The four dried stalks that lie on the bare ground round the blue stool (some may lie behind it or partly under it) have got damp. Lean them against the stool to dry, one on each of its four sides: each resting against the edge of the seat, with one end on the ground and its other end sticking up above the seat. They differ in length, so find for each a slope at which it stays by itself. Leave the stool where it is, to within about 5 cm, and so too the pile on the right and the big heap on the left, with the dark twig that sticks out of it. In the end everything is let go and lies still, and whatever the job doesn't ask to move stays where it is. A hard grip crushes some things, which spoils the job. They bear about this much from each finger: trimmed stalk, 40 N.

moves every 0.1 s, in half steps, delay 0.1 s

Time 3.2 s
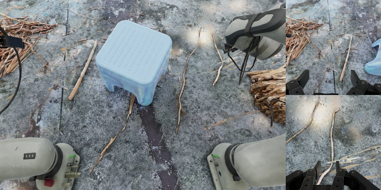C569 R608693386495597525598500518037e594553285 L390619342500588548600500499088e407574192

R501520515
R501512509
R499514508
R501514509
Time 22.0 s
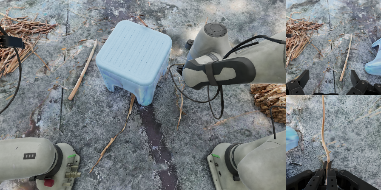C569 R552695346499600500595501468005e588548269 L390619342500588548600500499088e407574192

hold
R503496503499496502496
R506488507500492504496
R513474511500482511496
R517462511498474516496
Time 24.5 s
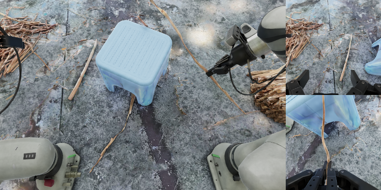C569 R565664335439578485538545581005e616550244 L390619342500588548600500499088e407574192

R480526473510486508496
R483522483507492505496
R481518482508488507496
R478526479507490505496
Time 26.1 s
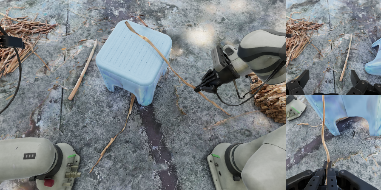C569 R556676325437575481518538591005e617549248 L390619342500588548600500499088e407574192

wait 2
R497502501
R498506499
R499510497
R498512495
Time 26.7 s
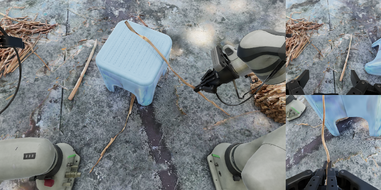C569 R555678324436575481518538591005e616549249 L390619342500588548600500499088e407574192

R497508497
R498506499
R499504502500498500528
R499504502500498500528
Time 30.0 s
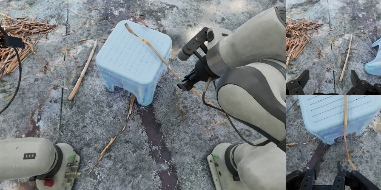C569 R530641316473595515572510569041e615563208 L390619342500588548600500499088e407574192

R456516480505520491500
R455522483505528493500e459498489
R454522481505520491500e459498489
R456526482505520493500
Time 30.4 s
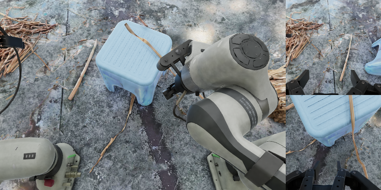C569 R521645311482596523582501557041e609563206 L390619342500588548600500499088e407574192

R455532483506526496500
R452536480507520492500
R457536484507520494500
R457540489505526498500
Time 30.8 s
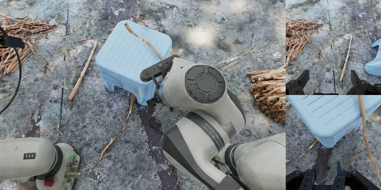C569 R512653307492595530592496540041e599563205 L390619342500588548600500499088e407574192

R454546485508524496500
R456546486507522498500
R457548490507522498500
R454554492507522498500
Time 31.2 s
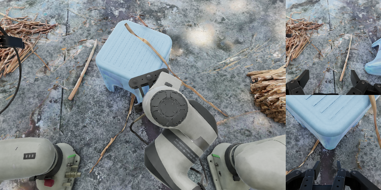C569 R503664304499593536597492523041e588562206 L390619342500588548600500499088e407574192

R455556494508524501500
R455554494508524503500
R456558497508522503500
R470536500504512501500
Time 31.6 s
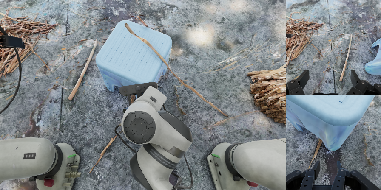C569 R496674304504591541600493506041e576564207 L390619342500588548600500499088e407574192

R470538500504512501500
R466548500505520504500
R457566501507522505500
R469542503505514504500
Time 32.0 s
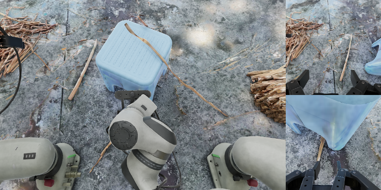C569 R490685304508589544600495492041e564568207 L390619342500588548600500499088e407574192

R472534500503510503500
R472534500502512505500
R474540507503512503500
R478530507503510503500
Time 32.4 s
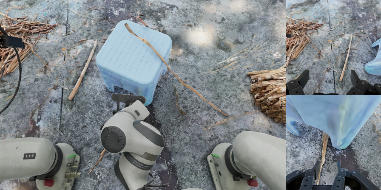C569 R486692305510588546599497484041e556573207 L390619342500588548600500499088e407574192

R479520499501508503500
R484516498501506503500
R489514500
R489512500499504502500
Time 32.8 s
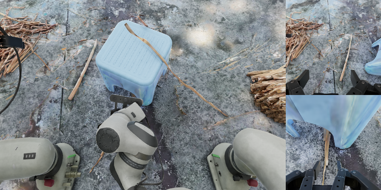C569 R484696306511588546598498479041e551578206 L390619342500588548600500499088e407574192

R487510500501504503500
R487512501501504503500
R487512500
R489510500499502502500
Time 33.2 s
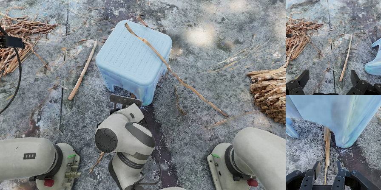C569 R482698306512588546597499477041e549580206 L390619342500588548600500499088e407574192

R491504501
R494500498
R495498496
R495498496
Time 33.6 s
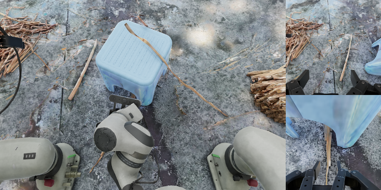C569 R482699307512588546597500476041e548580207 L390619342500588548600500499088e407574192

R495498496
R495498496
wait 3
R500516506
R500532513
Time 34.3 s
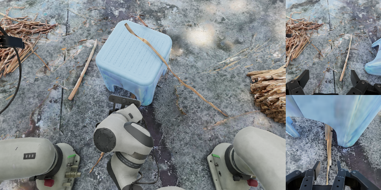C569 R481699306512588546597500476041e547581207 L390619342500588548600500499088e407574192

R498542518
R494540517
R494536511
R498534510
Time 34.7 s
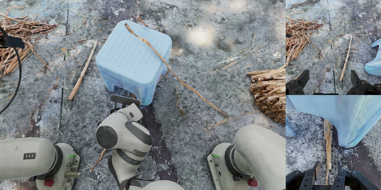C569 R481707309512588546597500476041e542584209 L390619342500588548600500499088e407574192

R499528508
R498522506
R496516505
R498512506
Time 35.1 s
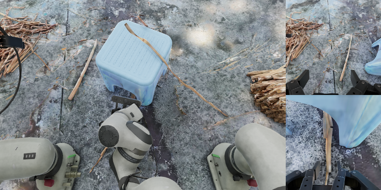C569 R482712310512588546597500476041e539587210 L390619342500588548600500499088e407574192

R499508504502500501460
R499508502502500501460
R497506501499500502463
R497502501499500502472
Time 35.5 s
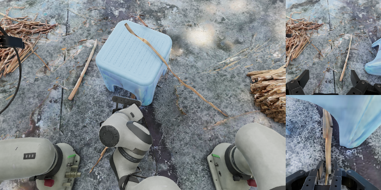C569 R482713311512588547597500476019e538588210 L390619342500588548600500499088e407574192

R497500501500498500482
R500500500500498500491
R500502500
hold
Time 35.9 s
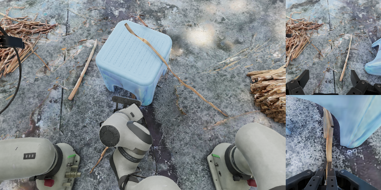C569 R482713311511588546597500476005e539588210 L390619342500588548600500499088e407574192

R498490493
R497480484
R496472458
R497472437
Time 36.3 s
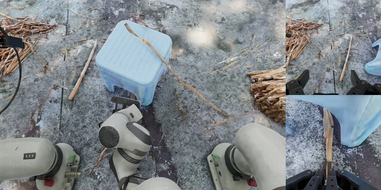C569 R480710305511588546597501476005e542586208 L390619342500588548600500499088e407574192

R498482454
R498490459
R496496454
R493494444
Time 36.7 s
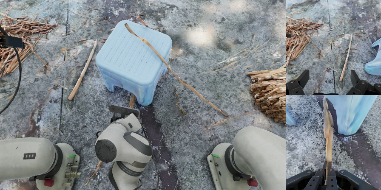C569 R479708296511588546597501476005e548586202 L390619342500588548600500499088e407574192

R495494438
R497494445
R495494449
R495494445
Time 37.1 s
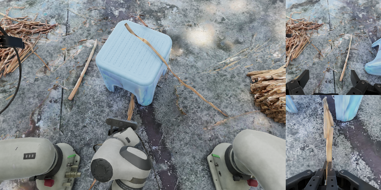C569 R478707283511588546597501477005e554586197 L390619342500588548600500499088e407574192

R494494442
R491494448
R494492447
R493494444
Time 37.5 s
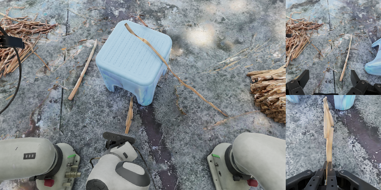C569 R476707272511588546597501476005e559587192 L390619342500588548600500499088e407574192

R493494444
R494480447
R495466451
R494440453
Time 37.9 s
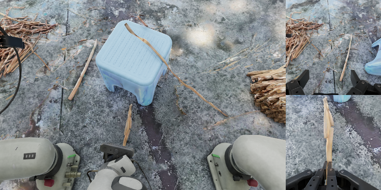C569 R474703260510588546597501477005e565587190 L390619342500588548600500499088e407574192

R499428463
R502440484
R502458488
R501484496
